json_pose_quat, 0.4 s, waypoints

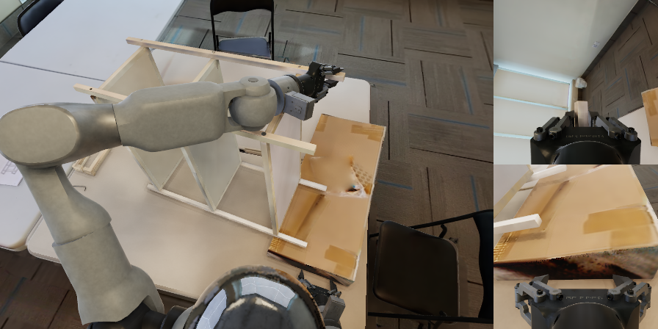R 299 -176 27, 76 7 -65, -5 -98 -17, 102. L 632 -84 602, 76 -60 -25, -35 -5 -94, 22. Camera -2 7 1104, 53 12 -84, 23 -97 1
{"right": {"position": [0.299, -0.176, 0.027], "rotation": [0.066, -0.906, 0.056, -0.414], "gripper": 0.102}, "left": {"position": [0.632, -0.084, 0.602], "rotation": [0.195, -0.432, 0.662, -0.581], "gripper": 0.022}}

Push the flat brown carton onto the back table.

{"right": {"position": [0.351, -0.197, 0.027], "rotation": [0.048, -0.893, 0.046, -0.445]}, "left": {"position": [0.633, -0.084, 0.613], "rotation": [0.198, -0.426, 0.658, -0.588], "gripper": 0.000}}
